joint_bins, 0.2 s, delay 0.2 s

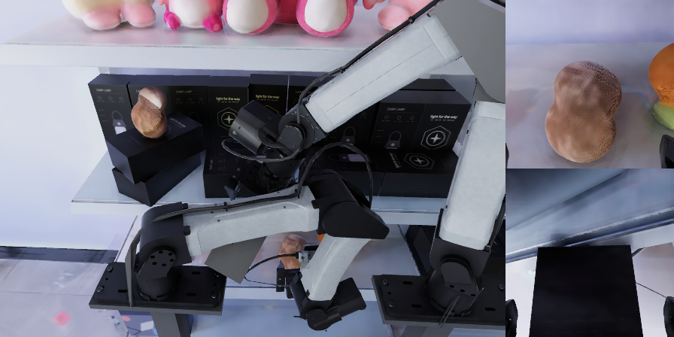R joints 62 97 51 -23 3 79, 175 80 37, 23 30 -93, -26 -90 -35, 97. L joints -74 176 69 40 -73 -65, 239 -33 -218, 95 14 -28, 15 -99 -2, 98. Camera -315 60 499, 80 4 -59, 6 -100 0

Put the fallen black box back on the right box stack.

129 129 128 129 125 128 255 128 128 128 128 128 128 255
